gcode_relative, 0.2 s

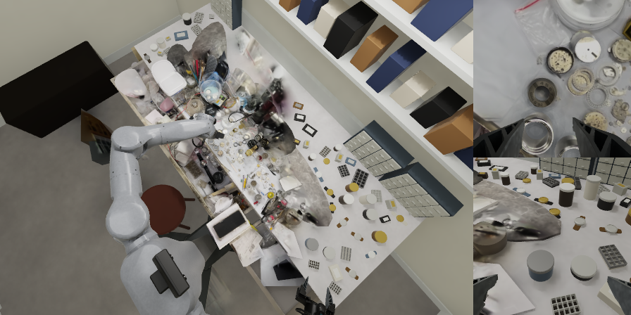R 371 -393 204, 78 32 -54, 40 -92 4, 82. L 436 429 62, 17 12 -98, 59 -81 0, 36. Camera 262 -3 1187, 17 22 -96, 79 -61 0

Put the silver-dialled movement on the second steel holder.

T2 G91 G1 X19.4 Y1.5 Z0.8 A-0.1 B0.0 C-8.2 S36.0
